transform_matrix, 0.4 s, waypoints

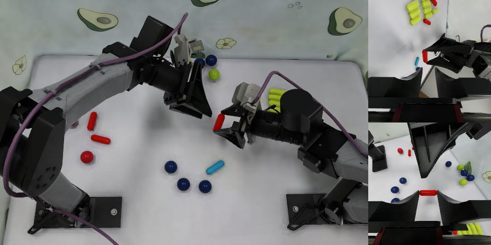R 197 -41 111, 34 87 -34, 93 -38 -2, 51. L 214 5 138, -18 -83 -54, -20 -50 84, 35. Camera -52 54 819, 33 -1 -94, -1 -100 0
right matrix: 0.151 0.927 0.345 0.197 0.311 -0.376 0.873 -0.041 0.938 -0.024 -0.345 0.111; gripper: 0.051
left matrix: 0.964 -0.198 -0.178 0.214 -0.256 -0.503 -0.825 0.005 0.074 0.841 -0.536 0.138; gripper: 0.035

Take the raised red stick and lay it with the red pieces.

right matrix: 0.104 0.941 0.321 0.196 0.294 -0.337 0.894 -0.037 0.950 0.002 -0.311 0.124; gripper: 0.011
left matrix: 0.962 -0.188 -0.199 0.209 -0.268 -0.502 -0.822 0.001 0.055 0.844 -0.533 0.133
